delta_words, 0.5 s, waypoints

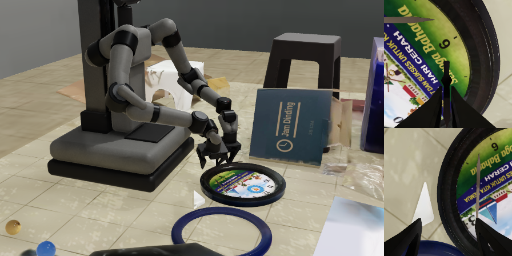R 69 740 1609, -10 94 33, 95 -1 33, 59. L 156 794 1767, -1 100 -1, -31 0 95, 9. Camera 881, 0 34 94, 100 0 0

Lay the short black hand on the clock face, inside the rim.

R left 21 up 17 near 21 tipleft 1 open 2 L right 7 down 7 near 10 tipaway 0 close 6
